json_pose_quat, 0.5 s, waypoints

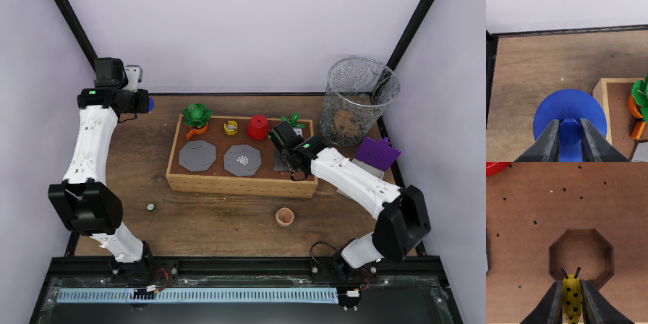R 304 -140 163, 50 -3 -87, -5 -100 0, 13. L 450 317 288, 69 -5 -72, -6 -100 0, 15. Camera -177 4 938, 53 0 -85, -1 -100 0
{"right": {"position": [0.304, -0.140, 0.163], "rotation": [0.008, 0.966, -0.024, 0.258], "gripper": 0.013}, "left": {"position": [0.450, 0.317, 0.288], "rotation": [0.014, 0.928, -0.029, 0.372], "gripper": 0.015}}

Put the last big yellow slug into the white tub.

{"right": {"position": [0.297, -0.304, 0.153], "rotation": [-0.005, 0.966, 0.030, 0.258], "gripper": 0.012}, "left": {"gripper": 0.000}}
